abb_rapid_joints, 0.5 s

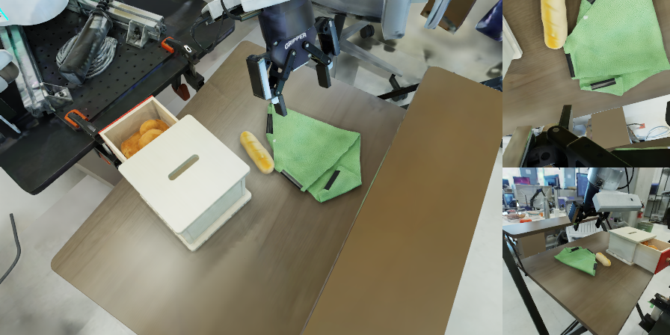R joints 20 42 2 -88 146 209 -121, 647 136 144, 46 -9 -88, 18 98 0, 88. Camera 803 -166 558, -30 34 -89, 75 67 0
MoveAbsJ [20.1,42.1,1.8,-88.3,145.7,209.4,-121.1], vmax, fine, tool0;
g_MoveTo 88.2;

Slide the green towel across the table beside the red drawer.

Stop;
